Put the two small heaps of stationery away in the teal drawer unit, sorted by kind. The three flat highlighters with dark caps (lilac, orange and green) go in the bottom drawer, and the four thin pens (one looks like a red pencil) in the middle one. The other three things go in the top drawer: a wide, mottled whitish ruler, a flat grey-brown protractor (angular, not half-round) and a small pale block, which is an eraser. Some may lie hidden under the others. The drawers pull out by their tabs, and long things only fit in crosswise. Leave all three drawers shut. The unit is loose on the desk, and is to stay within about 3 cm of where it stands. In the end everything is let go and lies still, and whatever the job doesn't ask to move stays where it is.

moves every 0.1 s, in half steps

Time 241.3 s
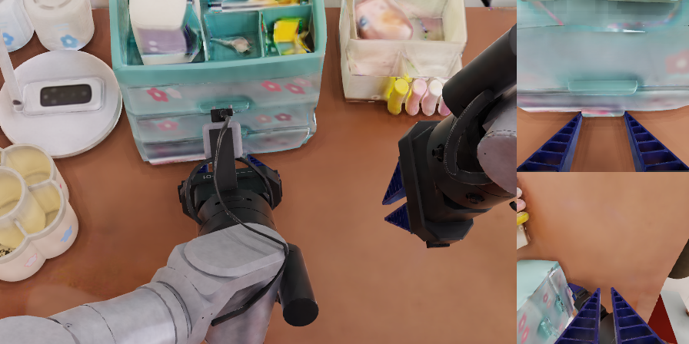C564 R534685326482597515510517402017e598629271 L488716358491556582599500511056e456635265

L502500498500502500485
L502500498500500500485
L505500483496500499490
L506500465490500498490
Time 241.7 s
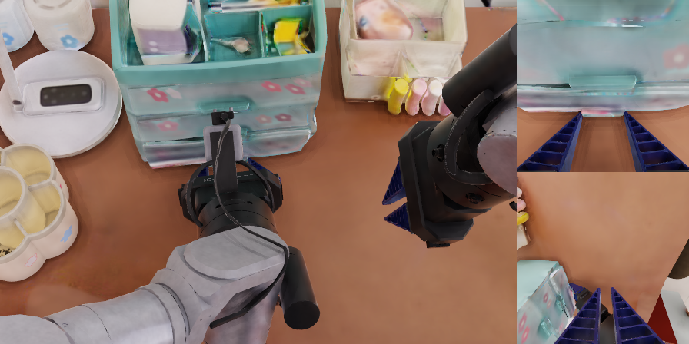C564 R534685326482597515510517402017e598629271 L488716356491557581599500511056e454634266

L509502445484500497490
L510502433482500497490
L511500427480500497490
L511500427478500496490
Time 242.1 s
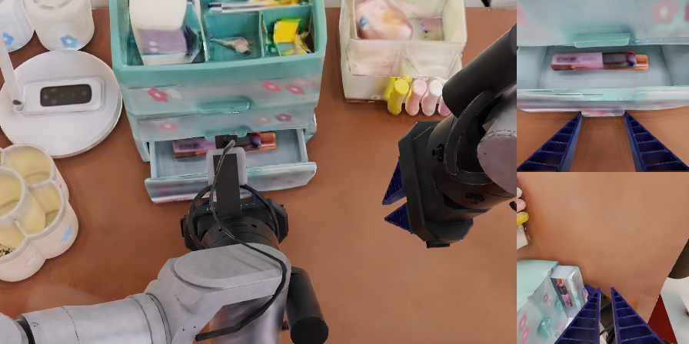C564 R534685326482597515510517402017e598629271 L490716342492568573599500511056e447632266

L510500439483500495490
L508500453489500496490e477508490
L505500468492500499490e486510489
L506500479494500497490
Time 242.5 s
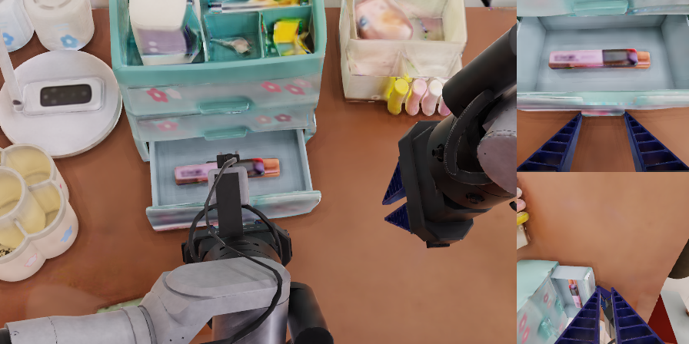C564 R534685326482597515510517402017e598629271 L491716334492573568599500511056e443633265

L504500490
L503500496
hold
hold
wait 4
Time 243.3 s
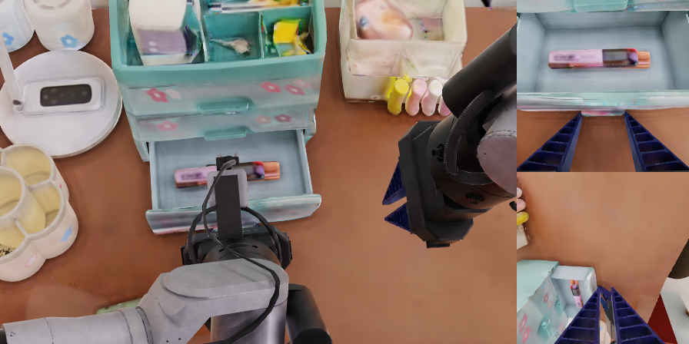C564 R534685326482597515510517402017e598629271 L491716333493574567599500511056e442633265

L502500498500500500514
L502500498500500500513
L500500500500500500509
L496500501
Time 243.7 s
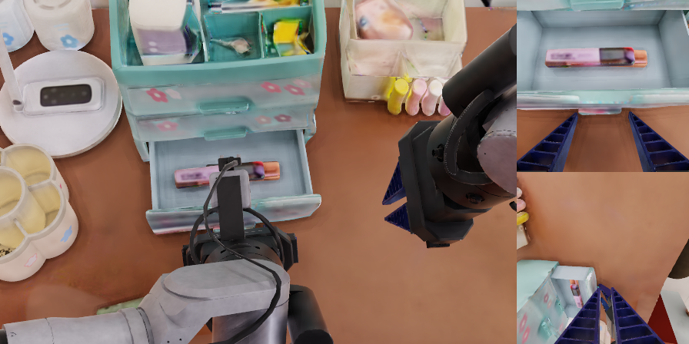C564 R534685326482597515510517402017e598629271 L492716332494574567599499510068e442633265

L496500501
L496500501
L495484483500498500500
L494466464498496500500
L488472463490474486500
L477482470484452473500
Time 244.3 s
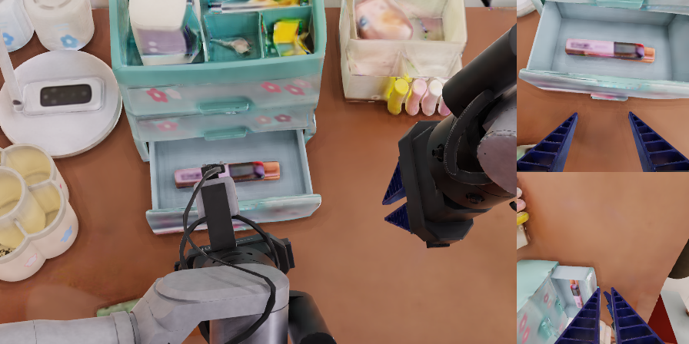C564 R534685326482597515510517402017e598629271 L489712326489578562597494525068e439632265

L466488476483446471500
L464492476483446471500
L461492477483444471500e472518475
L461492477481446470500e472520473
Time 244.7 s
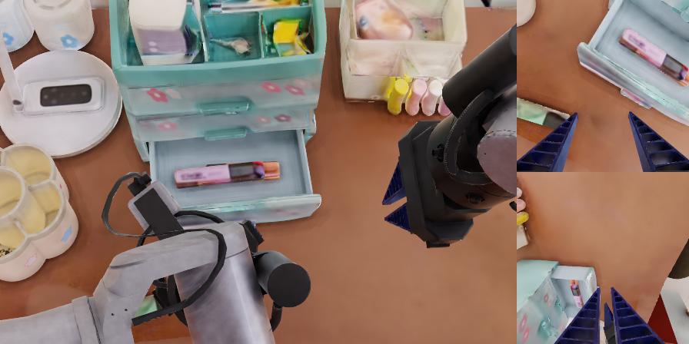C564 R534685326482597515510517402017e598629271 L481710321485588545575481563068e433634261

L462492473481444468500
L459490477483444469500
L462492475483446471500
L461492477483444471500
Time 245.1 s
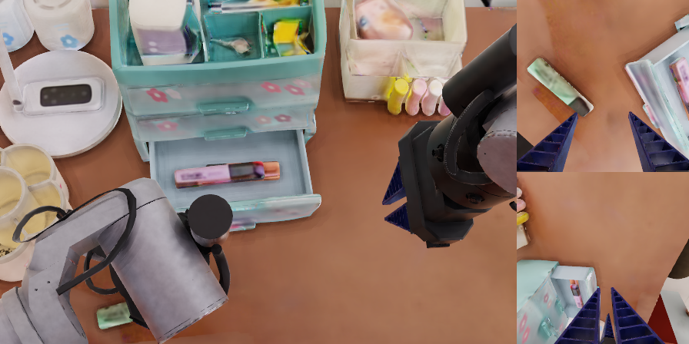C564 R534685326482597515510517402017e598629271 L473709315492596526537478590068e426635256

L463492477481444470500
L459490477481446470500
L457492476483444471500
L457494476482444473500e471514458
